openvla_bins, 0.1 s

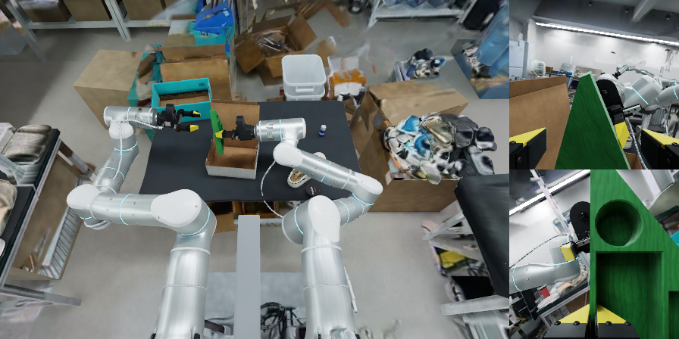R -181 -171 1322, -99 5 13, 9 -48 87, 5. L -280 -234 1306, 100 5 7, 1 77 -64, 85. Camera 1266, -2 -53 -85

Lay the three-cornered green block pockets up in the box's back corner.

130 131 131 124 136 123 0 126 131 130 127 118 135 254
